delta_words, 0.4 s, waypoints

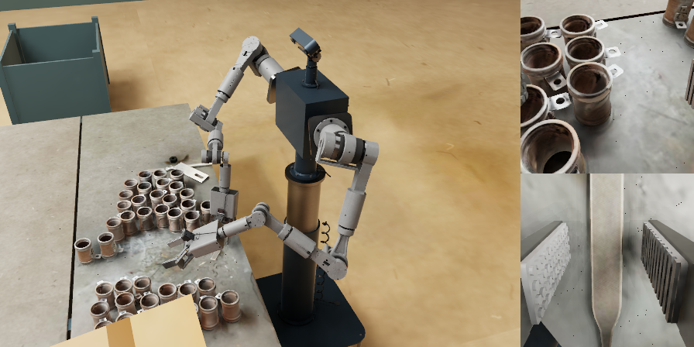R -140 1234 1377, -7 98 -19, -95 -1 30, 41. L -293 1084 1132, -89 47 1, 1 -1 100, 81. Base. Camera 1260, 0 56 83, 100 0 0

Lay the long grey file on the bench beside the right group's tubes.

R left 1 down 9 near 2 cw 1 close 11 L right 0 tipaway 0 B500500500
